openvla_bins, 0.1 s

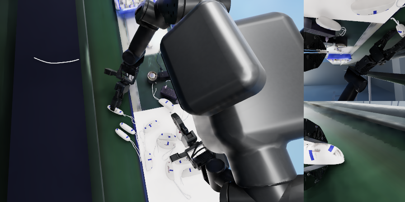R -216 41 1066, -38 88 29, 26 -20 95, 44. L 114 77 936, -45 -76 46, -4 -50 -87, 6. Camera 1040, 0 -33 -94

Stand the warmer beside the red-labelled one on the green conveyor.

127 128 127 128 128 128 136 128 128 128 128 128 128 0
